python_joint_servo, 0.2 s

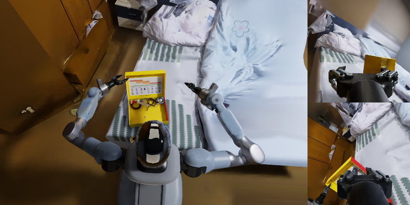R joints -10 15 -7 115 153 -21 44, 569 -221 401, 72 45 -52, -10 -69 -72, 27. L joints 12 -35 22 -66 -84 13 38, 704 266 275, 70 -70 -14, -59 -68 42, 103. Camera -142 2 1398, 48 1 -88, 6 -100 2
right.servo_j([-0.167, 0.269, -0.121, 1.999, 2.667, -0.359, 0.774])
right.gripper.move(0.027)
left.servo_j([0.216, -0.607, 0.380, -1.153, -1.459, 0.221, 0.660])
left.gripper.move(0.103)

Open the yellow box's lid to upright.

left.servo_j([0.207, -0.626, 0.380, -1.113, -1.470, 0.242, 0.672])
